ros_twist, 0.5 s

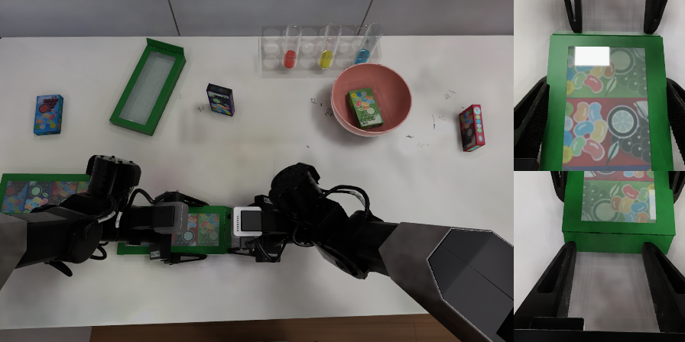R 261 52 18, 0 80 -61, 100 1 1, 52. L 269 114 15, -1 -79 -61, -100 1 0, 86. Camera 183 14 622, 30 -1 -95, -2 -100 0

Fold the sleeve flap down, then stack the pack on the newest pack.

right_twist: {linear: {x: 0.003, y: 0.022, z: -0.004}, angular: {x: 0.00, y: 0.00, z: 0.00}}
right_gripper: {position: 0.051}
left_twist: {linear: {x: 0.000, y: 0.000, z: 0.000}, angular: {x: 0.00, y: 0.00, z: 0.00}}
left_gripper: {position: 0.080}
